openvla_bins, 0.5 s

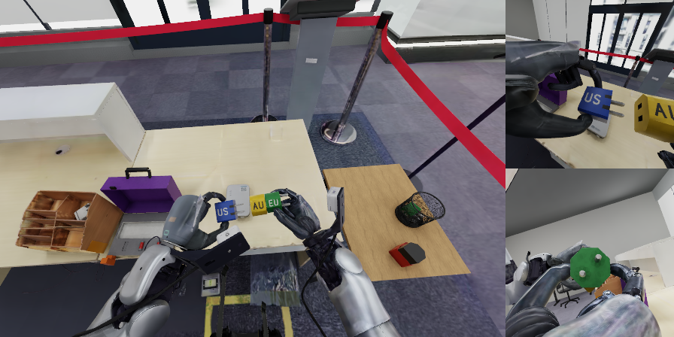R 52 80 436, -93 -24 -27, -7 -60 79, 41, tips 72 93 130, 61 146 131, 38 110 68, 21 117 74, -1 120 70. L -70 102 442, 57 3 82, 17 97 -16, 44, tips 54 -92 137, 44 -153 138, 17 -116 74, -1 -125 83, -22 -128 77. Camera 638, -3 -58 -82

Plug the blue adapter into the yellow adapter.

125 126 127 127 129 130 69 128 129 128 128 128 128 128 128 128 128 128 128 128 128 128 126 124 123 133 127 125 74 128 128 128 128 128 128 128 128 128 128 128 128 128 128 128
